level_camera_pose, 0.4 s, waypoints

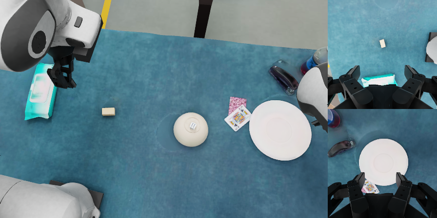R 400 693 234, 0 100 3, 15 3 -99, 60. L -204 582 303, 0 100 -2, -21 -2 -98, 85. Camera 891, 0 95 32, 100 0 0
R600673308500600503515503401060 L449646326500600498479498402085

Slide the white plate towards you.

R614688314501600500532500405060
